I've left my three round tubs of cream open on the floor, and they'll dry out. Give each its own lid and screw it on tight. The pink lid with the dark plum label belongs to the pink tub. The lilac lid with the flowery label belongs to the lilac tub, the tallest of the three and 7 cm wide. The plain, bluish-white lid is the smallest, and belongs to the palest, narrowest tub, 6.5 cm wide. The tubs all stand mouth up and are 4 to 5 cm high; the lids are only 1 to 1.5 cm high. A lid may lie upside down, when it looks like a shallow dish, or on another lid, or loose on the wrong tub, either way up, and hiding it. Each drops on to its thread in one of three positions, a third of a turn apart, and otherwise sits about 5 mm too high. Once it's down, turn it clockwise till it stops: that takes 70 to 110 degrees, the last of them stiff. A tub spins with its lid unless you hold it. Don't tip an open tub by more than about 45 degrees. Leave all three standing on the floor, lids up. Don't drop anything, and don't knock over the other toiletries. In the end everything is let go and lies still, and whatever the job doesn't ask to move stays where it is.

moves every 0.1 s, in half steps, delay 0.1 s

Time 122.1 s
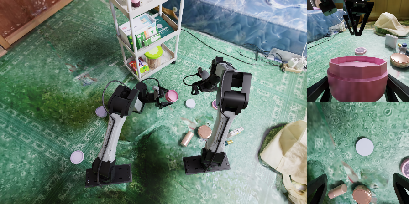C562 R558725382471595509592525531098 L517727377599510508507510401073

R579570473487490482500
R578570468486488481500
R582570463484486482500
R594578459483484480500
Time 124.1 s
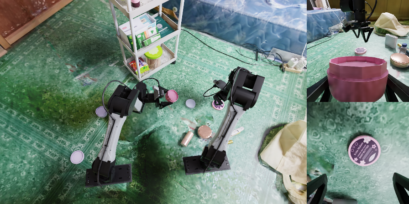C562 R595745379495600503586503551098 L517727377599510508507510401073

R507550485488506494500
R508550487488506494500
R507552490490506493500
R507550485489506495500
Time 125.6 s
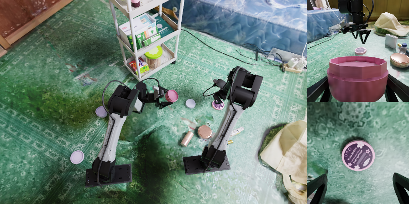C562 R597748381497600503586501551098 L517727377599510508507510401073

R503524483493504497500
R502512489
R500512490
R501512487
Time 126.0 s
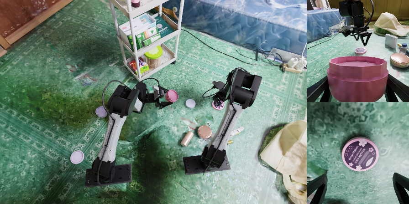C562 R597751380498600501587501550098 L517727377599510508507510401073

R501512487
R499512488
R499512488
R501512487
R501512487
R501512487
R501512487
R501512487
R499512488
R498512487
R496512488
R496512488
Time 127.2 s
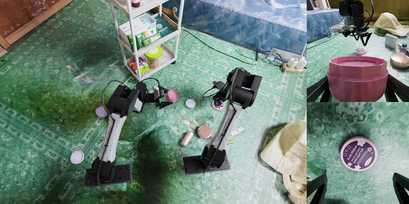C562 R597751380499600501587500549098 L517727377599510508507510401073

R496526491
R495538496494500502500
R493554497492500503500
R495556506
R498540514
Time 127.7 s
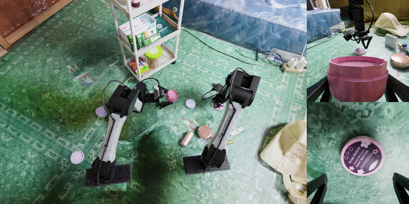C562 R597757378498600497587503549098 L517727377599510508507510401073

R500530517
R503524518
R503524515
R500518510
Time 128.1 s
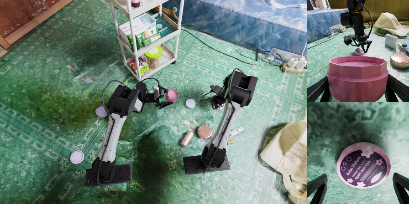C562 R596763380498600497587503549098 L517727377599510508507510401073

R499516508
R500516510
R500518510
R501510512502500499500
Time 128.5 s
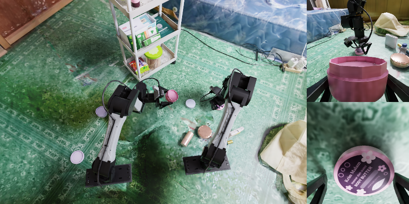C562 R596766380498600497587503549098 L517727377599510508507510401073

R501500514504500499500
R501498512
R500498510
R499498508
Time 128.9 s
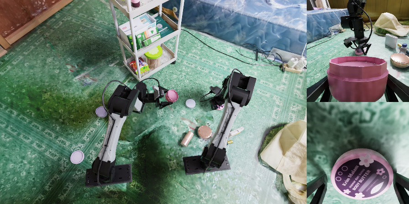C562 R597767380498600498587502549098 L517727377599510508507510401073

R499498508
R499498508
R500498507
R500498507
R500498507
R500498507
R500498507
R500498507
R499498506
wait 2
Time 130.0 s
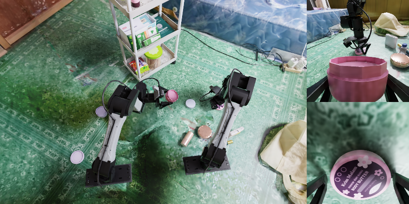C562 R597766381499600499587502549098 L517727377599510508507510401073

hold
hold
R502502499500500500460
R502502499500500500460
R500500500500500500460
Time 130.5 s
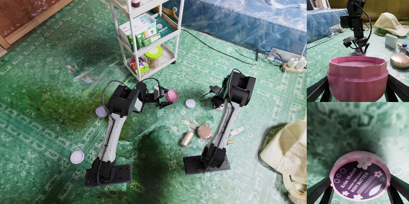C562 R597766381499600499587502549077 L517727377599510508507510401073

R500502500500500500460
R502502499500500500460
R502474499
R500446500
R502402503
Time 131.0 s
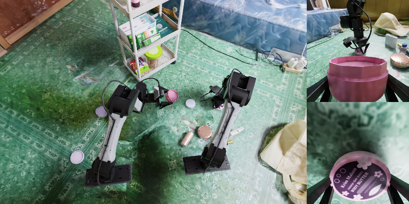C562 R596766381498600498587502549077 L517727377599510508507510401073

R507360513
R499350526513492498490
R484364529514484499490
R455404520514470505490
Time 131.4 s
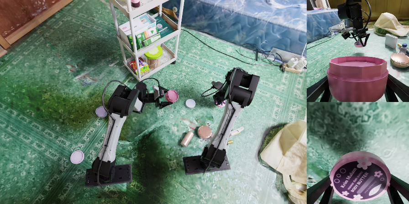C562 R596750381498600497587504549077 L517727377599510508507510401073

R432432515513458511490
R419444507513450515490
R414448501513446518490
R414446498514446519490
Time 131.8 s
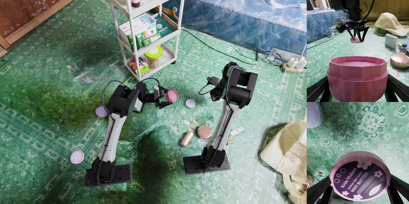C562 R587742384495600501576503564077 L517727377599510508507510401073

R413444496516444518490
R413444492516444518490
R413446489516444518490
R415446485517446520490
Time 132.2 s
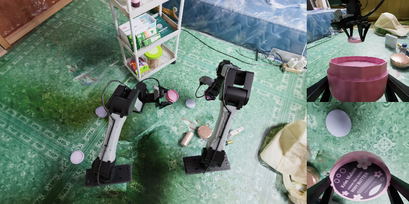C562 R574736384487599504557504582077 L517727377599510508507510401073

R414448481517446520490
R414446476518446519490
R414446476518444519490
R414448473518444519490
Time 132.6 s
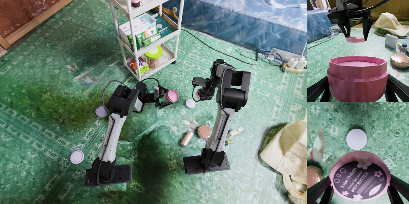C562 R562731382478597505534502594077 L517727377599510508507510401073

R416448472518446519490
R418450465520446520490
R419448463520446520490
R419448460520446520490
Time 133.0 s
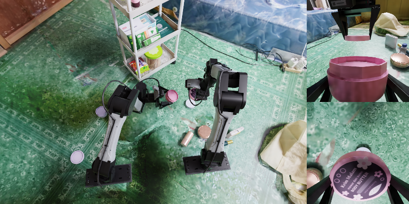C562 R550725379470595506509496600077 L517727377599510508507510401073

R420450457520446520490
R420450451521446522490
R424452449521446522490
R426452445521448522490
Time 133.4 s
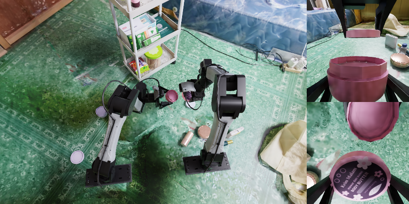C562 R538720374462592506484487598077 L517727377599510508507510401073

R427452444521448522490
R448462456515462517490
R460472475513472515490
R467480489514478512490
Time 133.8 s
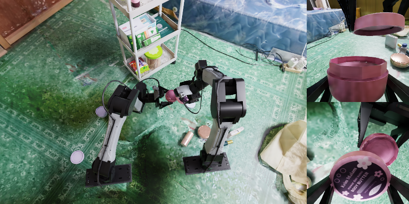C562 R529715369454589504464477591077 L517727377599510508507510401073

R471484504513484508490
R475488513514488505490
R482490513511492505490
R487490517511494505490
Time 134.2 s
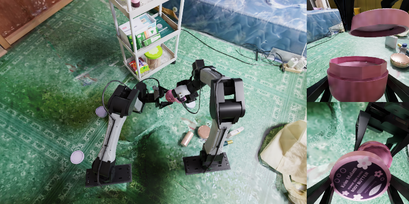C562 R526714370453588505459473587077 L517727377599510508507510401073

R490492520510496503490
R489494523508496504490
R488498518507496503490
R491498511505496504490
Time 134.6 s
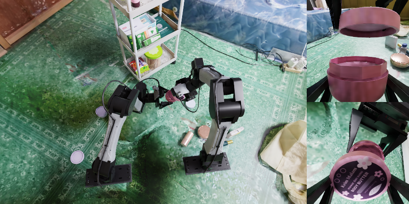C562 R525714374452587509458468585077 L517727377599510508507510401073

R491498511
R492496516504498502490
R490498517507498503490
R493496510
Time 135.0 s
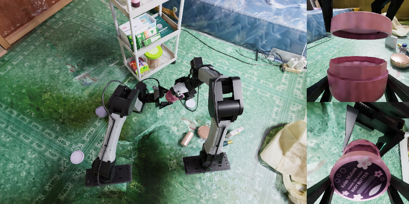C562 R524714376452587510457467584077 L517727377599510508507510401073

R495498504
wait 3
R493502497497498502490
R491506494
R487512492494496502490
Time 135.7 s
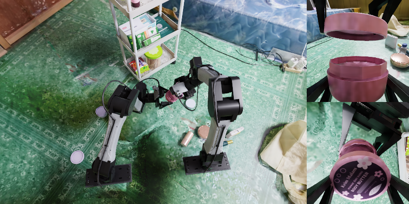C562 R523714377452587511457465583077 L517727377599510508507510401073

R483516487493494500490
R485518489493494500490
R484514492496496501490
R489510498
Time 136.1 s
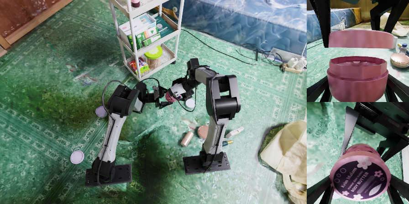C562 R521717376452587507455468583077 L517727377599510508507510401073

R491510501500498503490
R494512505
R492514506501498502490
R489512505
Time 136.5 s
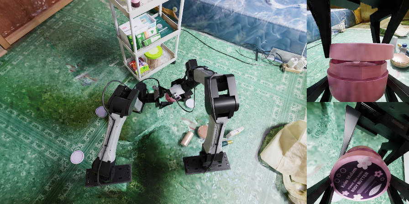C562 R520720376452587507454468583077 L517727377599510508507510401073

R489510505501496502490
R491512501
R490514503
R493508500
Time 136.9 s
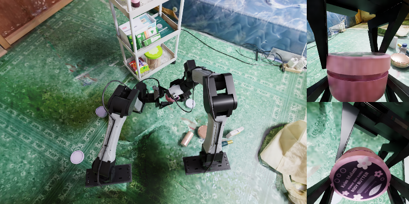C562 R518722377452587507453468582077 L517727377599510508507510401073

R493506500
R494506499501498502490
R494506499
R495506496
